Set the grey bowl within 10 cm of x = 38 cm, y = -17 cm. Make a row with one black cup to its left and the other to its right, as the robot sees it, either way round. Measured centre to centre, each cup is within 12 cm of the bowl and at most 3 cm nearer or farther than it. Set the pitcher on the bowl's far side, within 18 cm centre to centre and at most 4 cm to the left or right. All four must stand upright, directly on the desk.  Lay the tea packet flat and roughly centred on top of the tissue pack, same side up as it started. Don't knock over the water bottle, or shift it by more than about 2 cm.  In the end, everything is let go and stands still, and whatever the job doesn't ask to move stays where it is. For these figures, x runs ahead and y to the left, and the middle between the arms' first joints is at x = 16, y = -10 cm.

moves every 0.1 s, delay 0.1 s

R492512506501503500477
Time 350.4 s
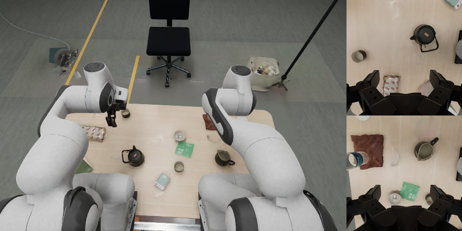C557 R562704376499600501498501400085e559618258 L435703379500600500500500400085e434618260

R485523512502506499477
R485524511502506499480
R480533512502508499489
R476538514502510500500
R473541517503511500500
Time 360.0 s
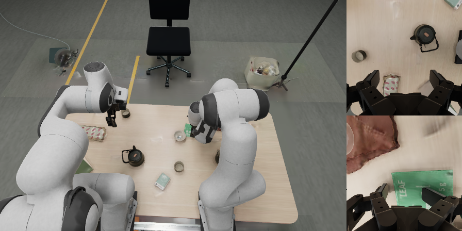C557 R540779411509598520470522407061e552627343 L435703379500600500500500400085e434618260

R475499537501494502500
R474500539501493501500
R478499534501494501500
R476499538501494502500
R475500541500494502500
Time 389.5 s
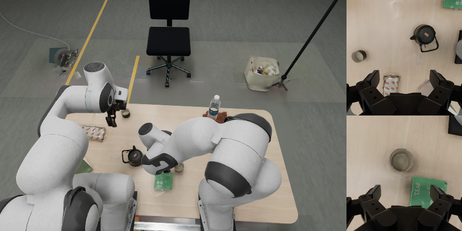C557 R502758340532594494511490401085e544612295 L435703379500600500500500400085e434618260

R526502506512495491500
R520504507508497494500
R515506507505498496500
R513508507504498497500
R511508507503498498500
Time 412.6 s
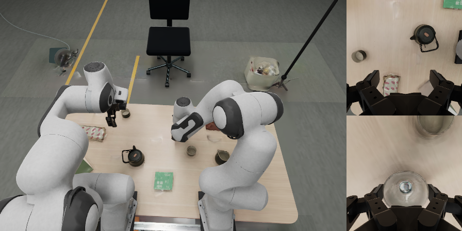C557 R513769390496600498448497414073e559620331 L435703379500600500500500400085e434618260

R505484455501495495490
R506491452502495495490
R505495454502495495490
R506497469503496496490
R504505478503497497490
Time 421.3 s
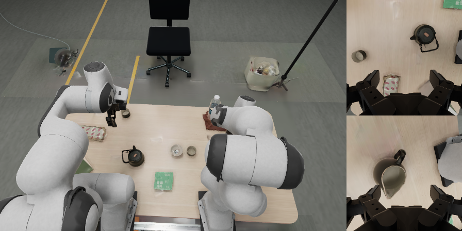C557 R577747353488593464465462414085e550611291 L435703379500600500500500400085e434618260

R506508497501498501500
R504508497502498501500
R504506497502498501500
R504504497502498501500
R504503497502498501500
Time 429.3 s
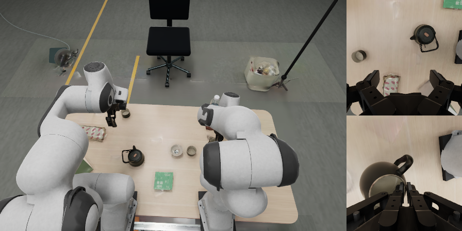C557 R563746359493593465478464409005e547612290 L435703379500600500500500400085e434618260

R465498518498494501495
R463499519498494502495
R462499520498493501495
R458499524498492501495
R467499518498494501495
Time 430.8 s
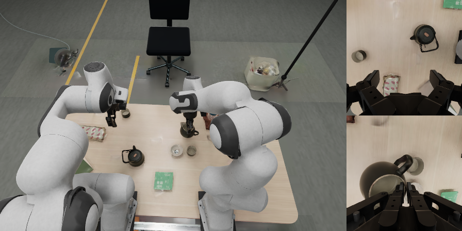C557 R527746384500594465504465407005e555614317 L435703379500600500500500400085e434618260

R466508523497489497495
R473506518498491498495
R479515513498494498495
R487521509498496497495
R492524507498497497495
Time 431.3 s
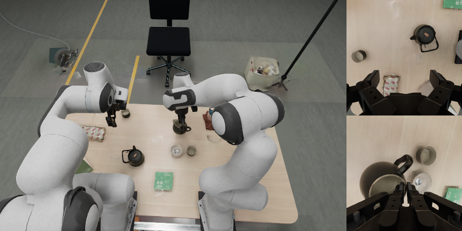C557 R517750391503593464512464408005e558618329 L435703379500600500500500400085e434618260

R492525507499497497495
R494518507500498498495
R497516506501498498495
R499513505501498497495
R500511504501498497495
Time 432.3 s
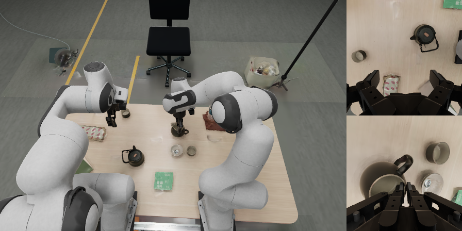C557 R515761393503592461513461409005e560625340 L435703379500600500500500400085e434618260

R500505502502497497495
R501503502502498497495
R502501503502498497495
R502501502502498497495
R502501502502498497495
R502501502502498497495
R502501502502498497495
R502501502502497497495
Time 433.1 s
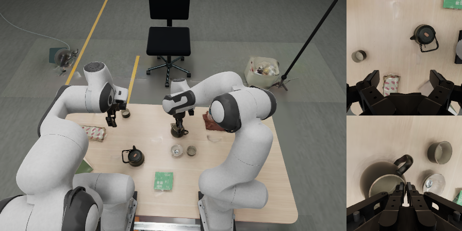C557 R514762393503592461513461409005e560625340 L435703379500600500500500400085e434618260

R502501502501498497495
R502501501
R502500501
R502500500
R502500500
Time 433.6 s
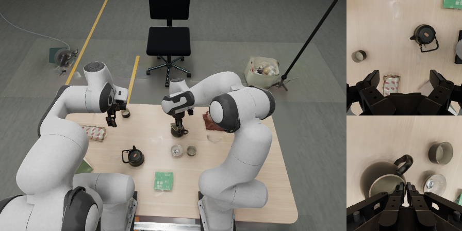C557 R514762393505593462513462408005e559625340 L435703379500600500500500400085e434618261

R502500500500499499533 L498510511
R502500500500499499533 L496520522
R502500500500499499530 L495522523
R502500500500499499522 L493529529
R502500500500499499514 L492532534
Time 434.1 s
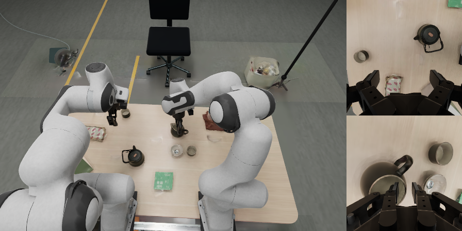C557 R514762393505593462513462408028e559625340 L435706382500600501500501400085e434616265

R501499500500499499505 L490535539
L491528533
L490529535
L489530537
L488532541
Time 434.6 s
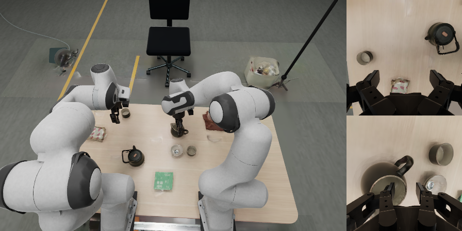C557 R515762393506593463513462408038e559625340 L434717392500600500501500400085e434612280

L489527534
R501499499 L489529535
R501498499 L489531537
R501498499 L489534541
R501498499 L490529534
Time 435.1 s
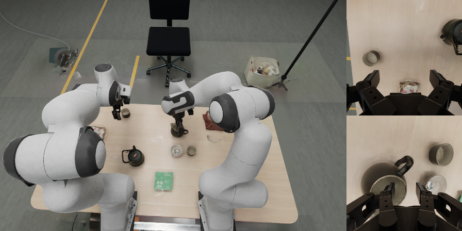C557 R515762393506593463514462408038e559625340 L432726403500600500501500400085e434611296

R501489503 L490531535
R500479507 L490532537
R500469511 L490535541500503500500
R499472509 L491529535
R507468503502502501500 L491532536
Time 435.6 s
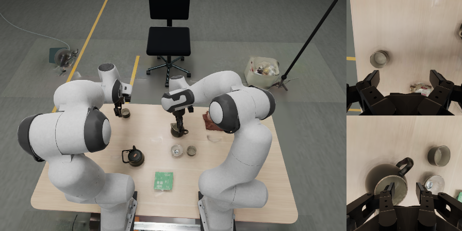C557 R516757397508593463513462408038e558624338 L430737415499600500500500400085e434613313

R514465497504504502500 L491533538
R522461494505507502500 L491536541
R521467491504505503500 L493531535
R529472484505506502500 L493532534
R534478478506507502500 L493532533
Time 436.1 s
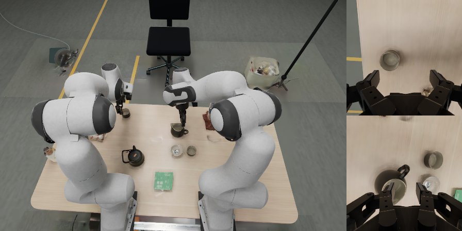C557 R521745399507595468506468406038e557618328 L428747426499600499500499400085e434618328

R540480474507509502500 L493534535
R535485477507507503500 L493529529
R537485478509507502500 L495527523
R539485478510508502500 L496524517
R543484477511509502500 L497523514
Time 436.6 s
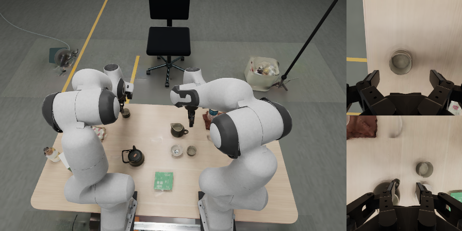C557 R532739394504596472497473404038e555613314 L427754433499600499500499400085e434623338

R537488480509507502500 L498519511
R539487480510508502500 L498516509
R540487480510508502500 L499514507
R544486480511509502500 L499513506
R537489482510507501500 L499511506
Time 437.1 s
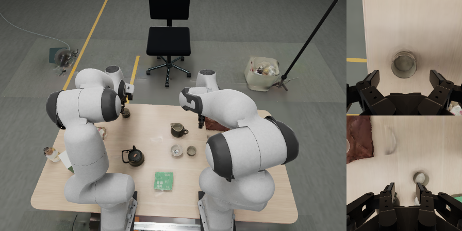C557 R546732388502598481485482403038e550611296 L427759435499600499500499400085e434625342

R538488482511508501500 L499509506
R536489482511508501500 L499507506
R536489482510508501500 L499506505
R534491483509507501500 L499506505
R524495487508504501500 L499505504
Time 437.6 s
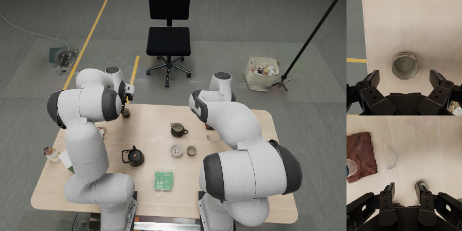C557 R557727383502599489476490403038e547612283 L427760435499600499499499400085e434626343

R519497489507503502500 L499505504
R516499490506503502500 L500504503
R516500491506503502500 L500504503
R516501492506503502500 L500504503
R515501493505502502500 L500504503
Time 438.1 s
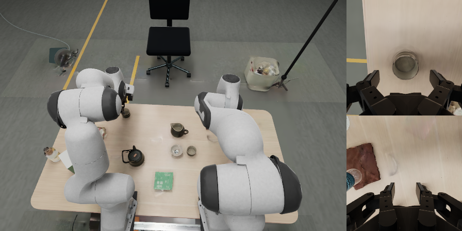C557 R564724380502600494471495405038e544614275 L426761435499600499499499400085e434626343

R512502493505502502500 L500504503
R511503494505501502500 L500503503
R511503494505501502500 L500502502
R512503494505502502500
R510504494504501502500
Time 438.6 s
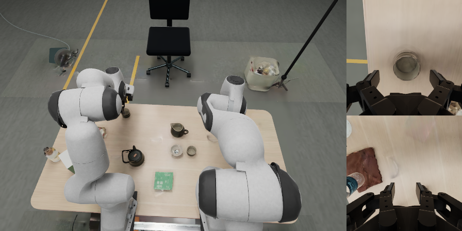C557 R567723379502600496469497405038e543615273 L426762436500600500499500400085e434627344

R508505495504501502500
R505505496503500502500
R504506497503500502500
R504506497503500502500
R504506497503500502500
R504506497503500502500
R504506497503500502500
R504506497503500502500
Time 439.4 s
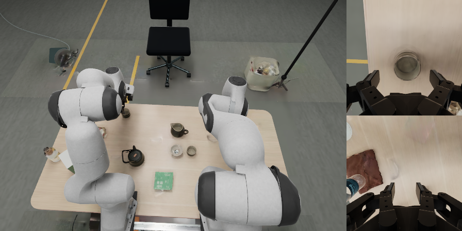C557 R568722378502600498468498405038e543615271 L426762436500600500499500400085e434627344

R504505497
R503503498
hold
hold
R498500501
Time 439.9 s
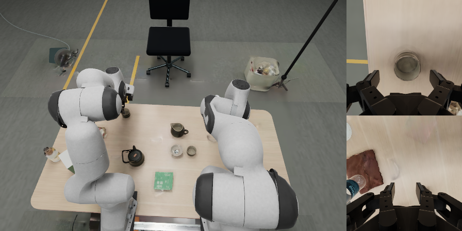C557 R569724377500600500467500405038e542616270 L427762436500600500499500400085e434627344

R498500501
hold
hold
hold
hold
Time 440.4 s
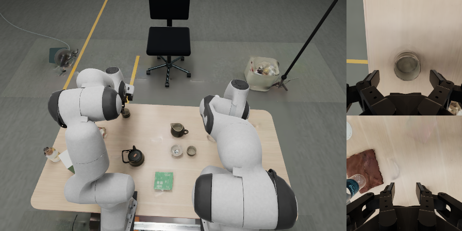C557 R569724378501600500468500405038e541616270 L427762436500600500499500400085e434627344

hold
L499505497
L498510494
L498517494
L498521494
L499519496
L500517497
L501515499
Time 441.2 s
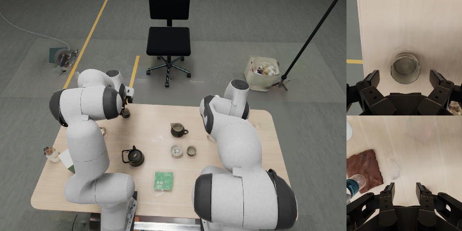C557 R569724378501600500468500405038e541616270 L426767435500600500499500400085e433629346

L501513499
L500512499
L500509499
L500509500
L500510500
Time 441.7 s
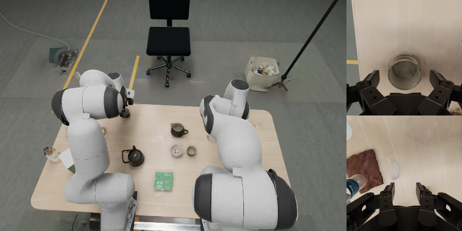C557 R569724378501600500468500405038e541616270 L426770435500600500499500400085e433630348

L500509500
L500507500
L500505500
L500503501
L500502501
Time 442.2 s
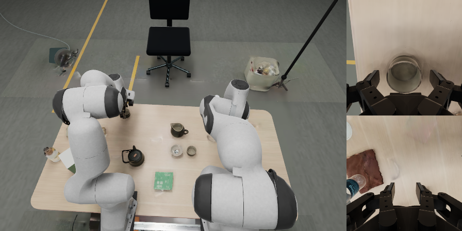C557 R569724378501600500468500405038e541616270 L426772434500600500499500400085e433631349

L500502501
hold
hold
hold
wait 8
L500500500500500500460
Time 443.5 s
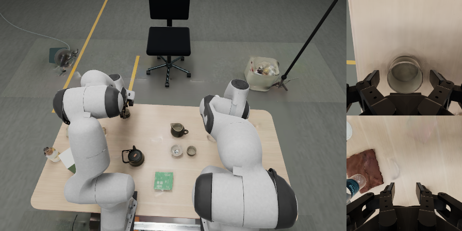C557 R569724378500600500468500405038e541616270 L426773435500600500499500400085e433632349

L500500500500500500460
L500500500500500500460
L500500500500500500460
L500500500500500500460
L500500500500500500460
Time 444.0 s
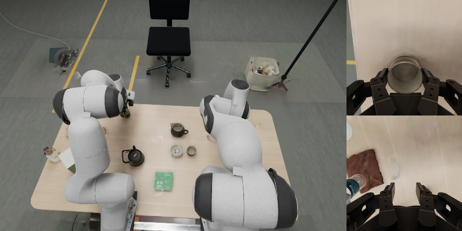C557 R569724378500600500468500405038e541616270 L426773435500600500499500400055e433632349

L500500499500500500460
L500500499500500500460
L500500499500500500460
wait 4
L502483498
L503465496
L513462486
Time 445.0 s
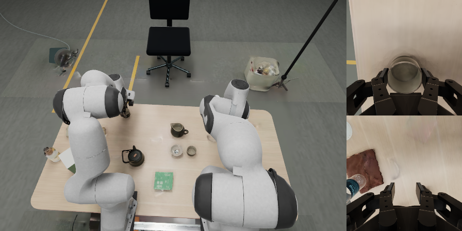C557 R569724378500600500468500405038e541616270 L426772435500600500499500400054e433631349

L523463473
L532470461
L527479463
L529485460497498501490
L530489460498497501490
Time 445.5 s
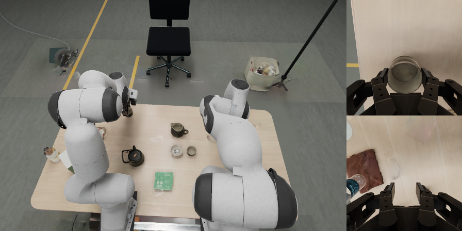C557 R569724378500600500468500405038e541616270 L433764430501600501496501400054e435625341

L533491457499497501490
L527491464
L528491464
L528491463501497502490
L532491460501497502490
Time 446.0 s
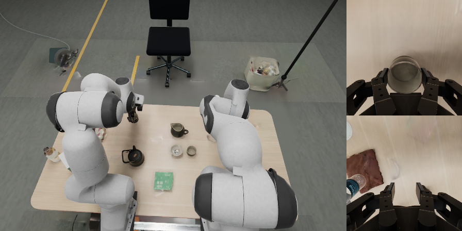C557 R569724378500600500468500405038e541616270 L443764418502600499496499400054e438621335

L526491466501498502490
L527491465501498502490
L527491464501498502490
L530491461501498502490
L525492467502498502490
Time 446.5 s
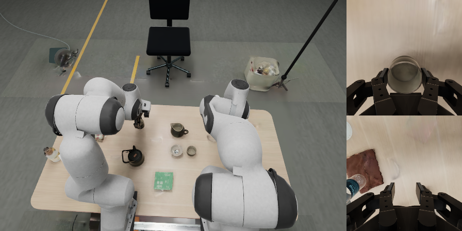C557 R569724378500600500468500405038e541616270 L455764405502600498497498400054e440618328

L526492466502498502490
L527492465502498502490
L530492461502498502490
L525492468502498502490
L526492467502498502490
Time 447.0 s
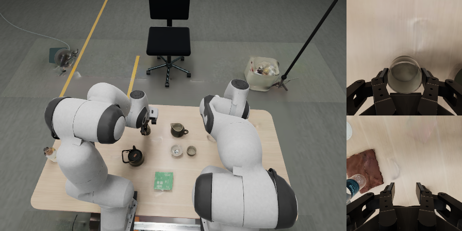C557 R569724378500600500468500405038e541616270 L465763395502600498497498400054e442616322

L526492466502498502490
L529493462502498502490
L524493468502498502490
L525493467502498502490
L526493466502498502490
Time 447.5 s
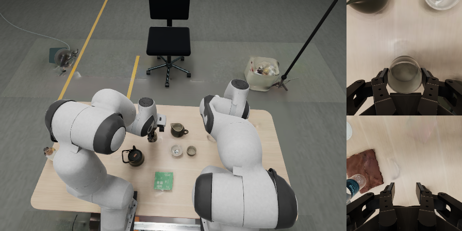C557 R569724378500600500468500405038e541616270 L475763384501600498497498400054e444614316

L529493463502498502490
L524493469502498501490
L522500471502498501490
L518505475502497501490
L516509476502497501490
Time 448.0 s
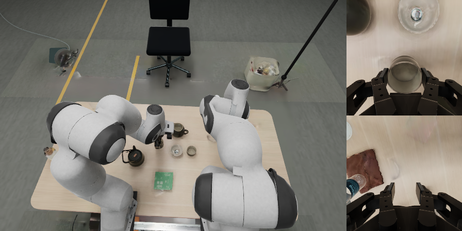C557 R569724378500600500468500405038e541616270 L485763374501600499496499400054e446613312

L515511479501497501490
L510514485
L506515491
L502515495
L501514496
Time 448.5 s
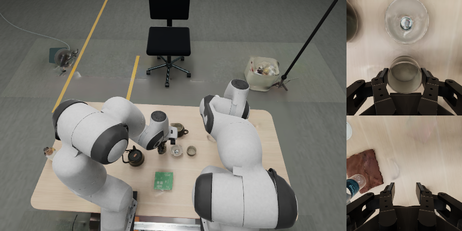C557 R569724378500600500468500405038e541616270 L489767368501600499497499400054e448614314

L500513497
L500512498
L499511499
L500510500
L500507500
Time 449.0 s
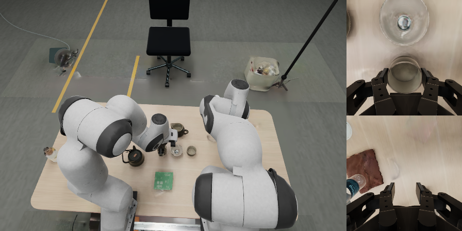C557 R569724378500600500468500405038e541616270 L489771367501600499497499400054e450615318

L501504500
L501502501
L502501501
hold
hold
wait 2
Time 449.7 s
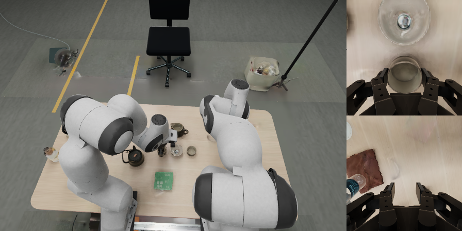C557 R569724378500600500468500405038e541616270 L489772367500600499497499400054e450616320

hold
hold
hold
hold
hold
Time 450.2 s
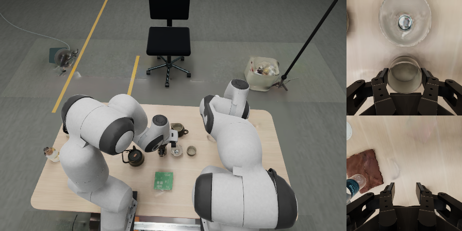C557 R569724378500600500468500405038e541616270 L489773367500600500499500400054e451616320

hold
L499499500500500500522
L499499500500500500522
L499499500500500500522
L499499500500500500516
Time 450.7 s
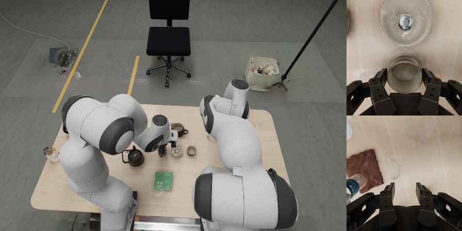C557 R569724378500600500468500405038e541616270 L489773368500600500499500400064e451616320

L499499500500500500508
hold
L499498500
L499498500
L498481500
L498464500
L485444502500497500500
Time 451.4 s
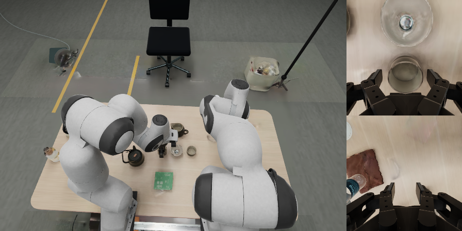C557 R569724378500600500468500405038e541616270 L489772368500600500500500400076e450616318

L471430503500493501500
L451430505500488501500
L435435504500484500500
L425443502500481500500
L423449501500480500500
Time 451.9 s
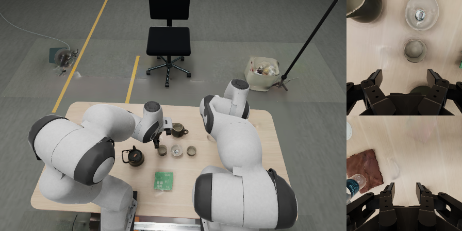C557 R569724378500600500468500405038e541616270 L479751374499600500515500401076e440611297

L425452500499479499500
L428453500499480499500
L430454501499481500500
L432455502499481500500
L443461501499484501500
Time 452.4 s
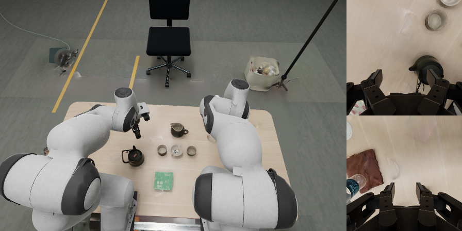C557 R569724378500600500468500405038e541616270 L452734379501600501543500410076e434612278

L454467500499487501500
L470478498498491501500
L482486496498494501500
L488491495498496501500
L493494493497498501500
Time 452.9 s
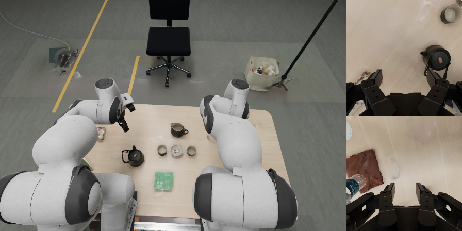C557 R569724378501600500468500405038e541616270 L438725382501600502556501417076e435614272

L495496493497499501500
L496496493
L497496493
L497497493
L497497493
L497497493
L497497493
L497497493
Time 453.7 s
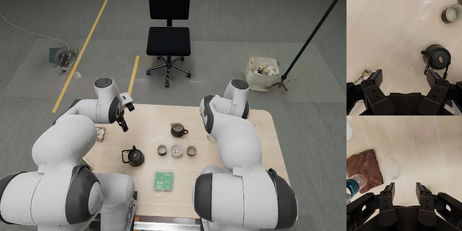C557 R569724378501600500468500405038e541616270 L437725382500600501557501418076e435614272

L497497494
L498497496
L499498498
hold
hold
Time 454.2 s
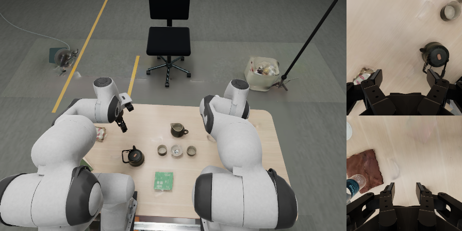C557 R569724378501600500468500405038e541616270 L436724381500600500557500418076e435614271

hold
hold
hold
hold
hold
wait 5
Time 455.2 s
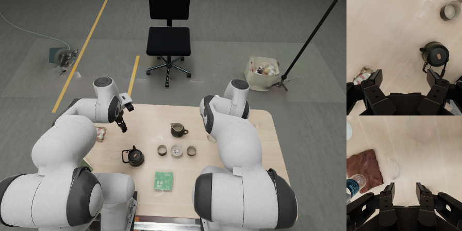C557 R569724378501600500468500405038e541616270 L436724381500600500557500418076e435614271

hold
hold
hold
hold
hold
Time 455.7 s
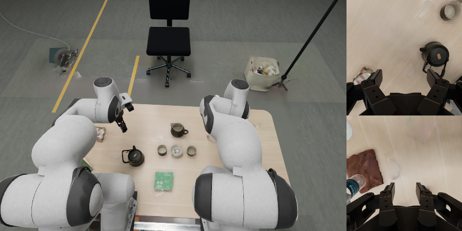C557 R569724378501600500468500405038e541616270 L436724381499600500557500418076e435614271

done
